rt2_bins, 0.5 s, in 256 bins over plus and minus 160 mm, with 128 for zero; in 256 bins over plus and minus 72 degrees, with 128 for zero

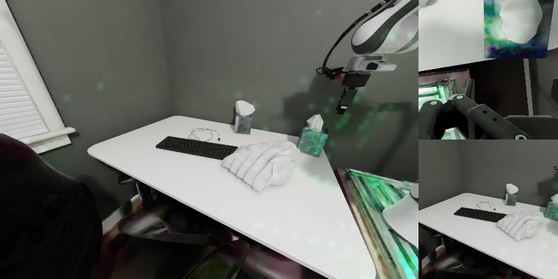R 392 153 231, 1 3 -100, 99 -13 0, 88. Camera -443 351 390, 77 46 -44, 51 -86 1

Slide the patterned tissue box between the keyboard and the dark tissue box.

0 138 109 91 129 128 127 84
